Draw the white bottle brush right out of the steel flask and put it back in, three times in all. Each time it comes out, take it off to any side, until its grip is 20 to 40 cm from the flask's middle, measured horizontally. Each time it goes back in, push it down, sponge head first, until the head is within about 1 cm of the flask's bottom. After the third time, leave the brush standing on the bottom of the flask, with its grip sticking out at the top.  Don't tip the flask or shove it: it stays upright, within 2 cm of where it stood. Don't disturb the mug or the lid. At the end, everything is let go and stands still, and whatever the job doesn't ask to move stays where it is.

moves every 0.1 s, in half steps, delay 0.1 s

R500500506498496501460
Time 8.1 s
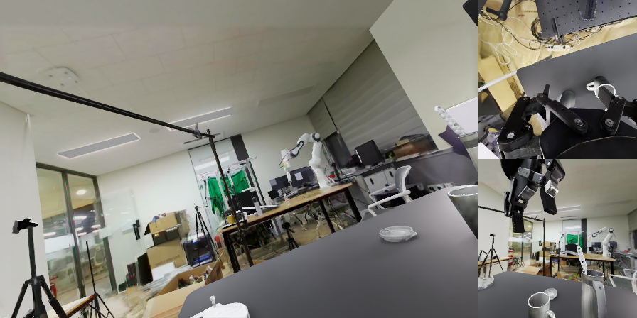C488 R646475310524597500406523527087e584393200

R502500512498490499460
R503498543491468499461
R508496573485446498470
R514494607478424496479
R520494628474410496488
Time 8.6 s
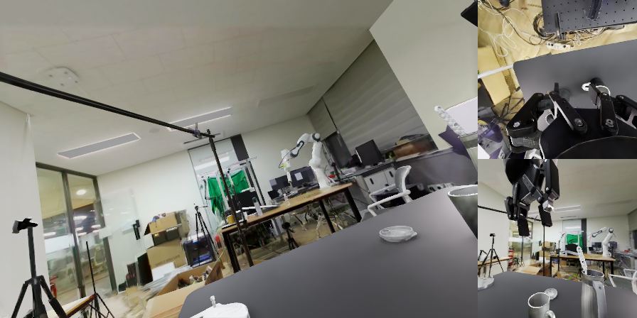C488 R644474316525597501403525505048e588390205

R524496641470402497500
R528498648468398497500
R529498650467396495500
R532498651469396495500
R530498652469396493500
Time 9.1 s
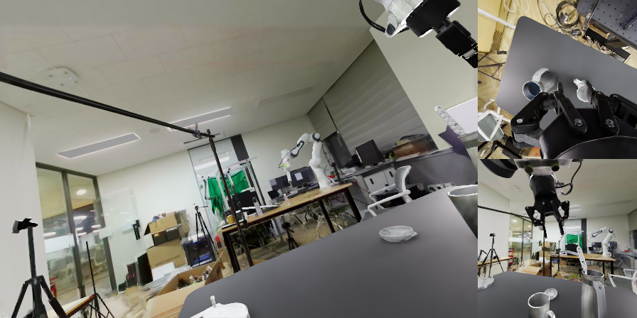C488 R645474340526597500421521442045e598383227

R530498652470396492500
R530502652470396492500
R532506651471398494500
R531516637474410496500
R531524622478422496500
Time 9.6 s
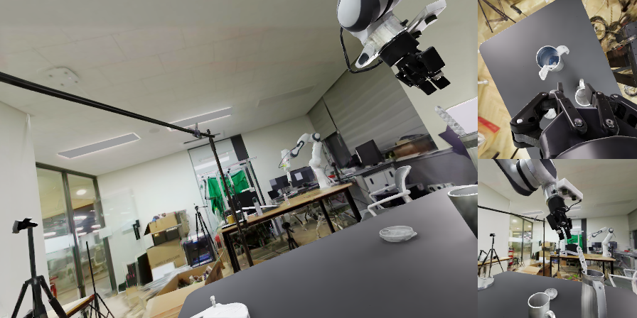C488 R648476365530596501474509404045e601382249

R525524589485446498500
R518516559492466500500
R511504536496482501500
R506494521499490502500
R505490515
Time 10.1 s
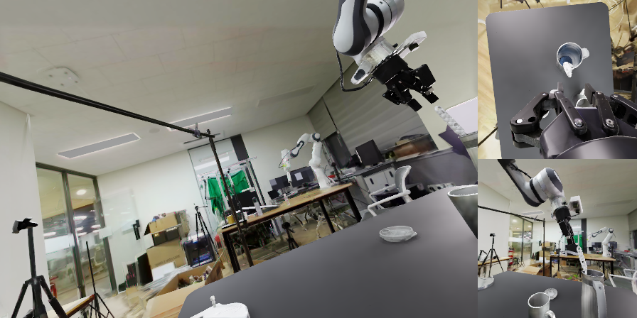C488 R650480375531595500496502400045e601384262

R504490511
R503492510
R502494508
R502498506
hold
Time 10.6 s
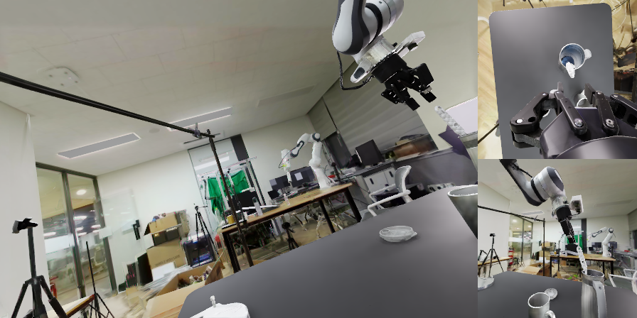C488 R651479376530595502498502400045e601385263

hold
hold
hold
hold
hold
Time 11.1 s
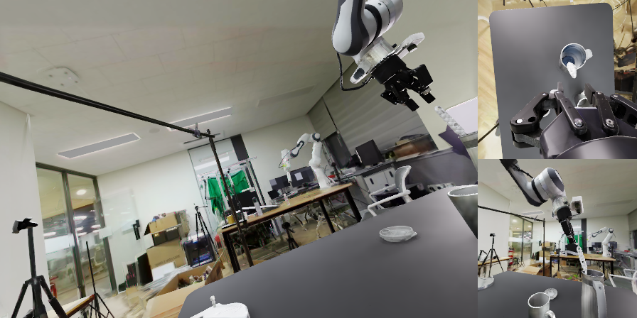C488 R651479376530595501498502400045e602385264

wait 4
R505504496
R513510496
R534536494
R552562492501500498500
R555586496
R552602499
R536584502
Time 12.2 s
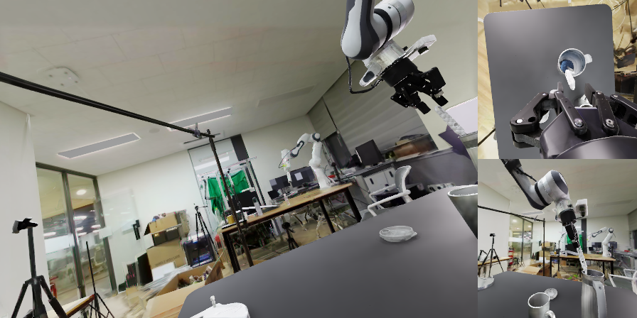C488 R658488375530595500497501400045e603386267

R522562504
R512534505
R506514505
R504506501
R504502501
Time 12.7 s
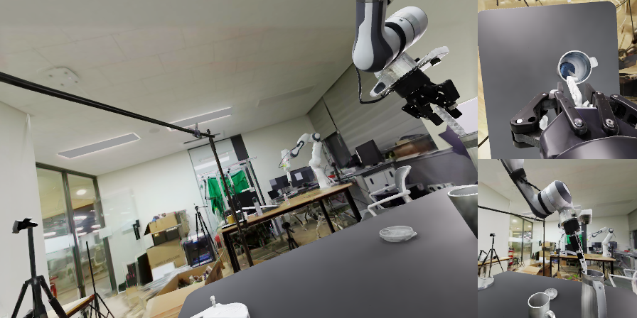C488 R661495375530595500497500400045e603388271

R504502501
R504502501
R503504497
R501504496
R499502496
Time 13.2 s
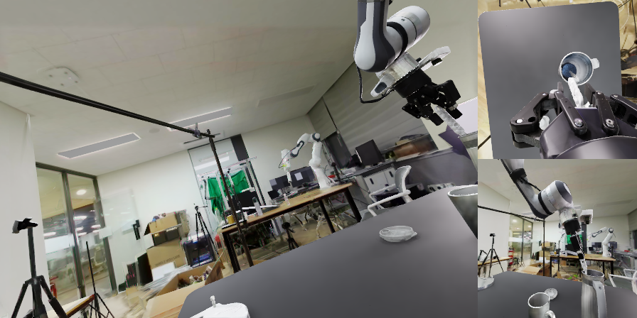C488 R662496376530595501497502400045e604388271

R497498497
R495496497
R497494497
R497496497
R499496498
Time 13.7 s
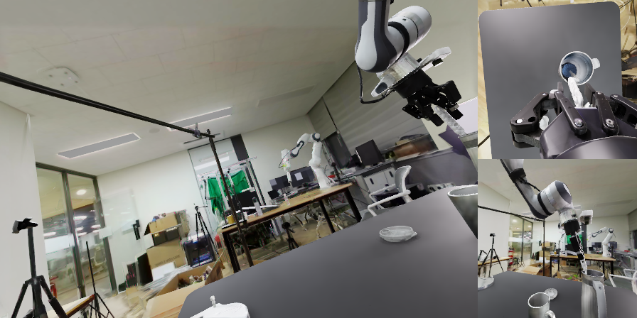C488 R661496376531595502499502400045e604388271

hold
hold
hold
R500502500500500500460
R500502500500500500460
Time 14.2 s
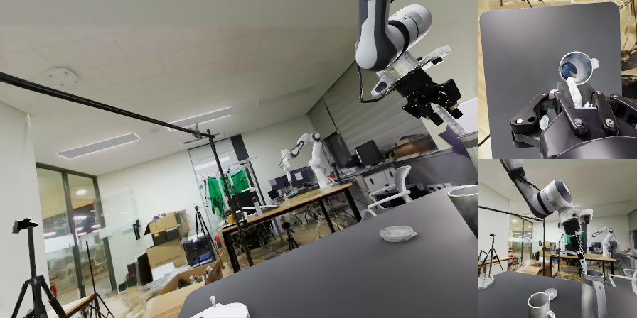C488 R661496375531595502499503400042e604387270

R500502500500500500460
R500500500500500500467
R500500500500500500476
R500500500500500500485
R500500500500500500486
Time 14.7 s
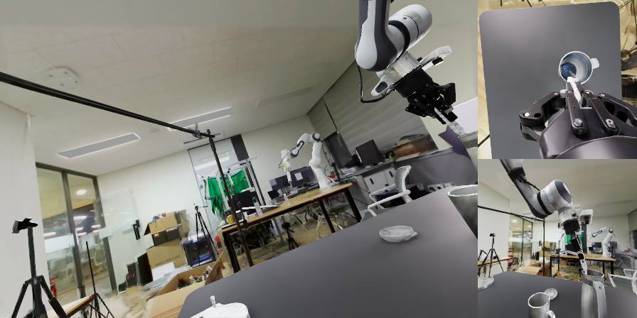C488 R661496375531595502499503400014e604387270

R500500500500500500486
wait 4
R498498492502500506490
R495496483503500510490
R530476474506500527490
R562456469511500543490
R571408472511498543490
R567368480509498535490
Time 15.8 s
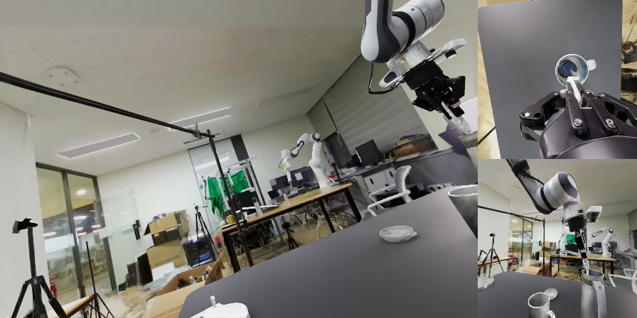C488 R668492371517598505496506400014e606386267

R535334500505496524490
R508318514504496513490
R494314521503496510490
R492316521500496508490
R491320519500496506490
